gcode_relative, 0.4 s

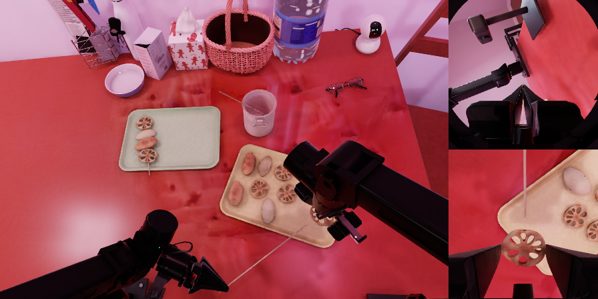R 202 -145 138, 6 -10 -99, 80 60 -1, 54. L 50 62 102, -33 -89 -30, 39 16 -91, 1. Camera 2 -4 778, 48 11 -87, 7 -99 -9

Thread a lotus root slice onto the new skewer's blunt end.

T1 G91 G1 X-5.0 Y7.3 Z-1.4 A-0.6 B0.1 C-0.5 S50.2
T2 G91 G1 X0.0 Y0.0 Z0.0 A0.0 B0.0 C0.0 S0.0
